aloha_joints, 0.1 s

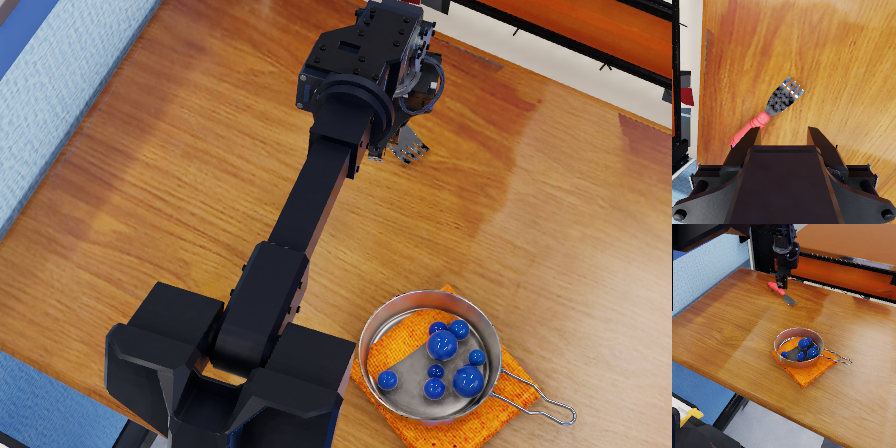R joints 10 31 -14 2 59 80, 443 84 85, 23 8 -97, -93 -27 -24, 38. Camera 58 -77 779, 37 20 -91, 47 -88 0
[0.173, 0.538, -0.253, 0.027, 1.038, 1.404, 0.67]

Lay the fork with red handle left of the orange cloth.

[0.209, 0.584, -0.321, 0.014, 1.057, 1.597, 0.69]
